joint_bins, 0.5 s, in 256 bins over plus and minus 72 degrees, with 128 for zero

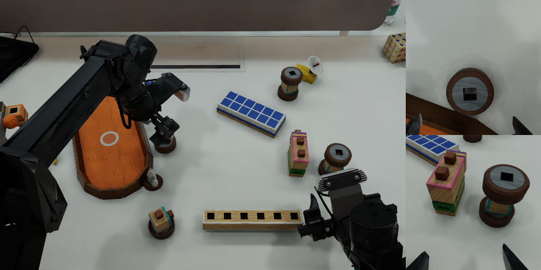R joints 20 75 16 31 15 -6, 336 -232 66, 89 4 -45, 14 -97 18, 61. L joints -18 141 138 -71 7 30, 499 113 67, 18 -20 -96, -75 -66 0, 75. Camera -1 3 698, 61 1 -79, 0 -100 -2

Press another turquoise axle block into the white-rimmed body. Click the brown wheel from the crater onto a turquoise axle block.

124 169 129 179 135 141 181 128 128 128 128 129 129 219
